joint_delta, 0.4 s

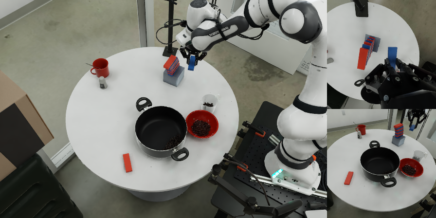R joints -54 31 33 -111 -27 136 -114, 570 -243 214, 0 -2 -100, -94 -34 1, 29. Camera 170 679 1243, 30 -48 -82, -85 -53 1

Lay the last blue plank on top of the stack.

R568540494604519431597472
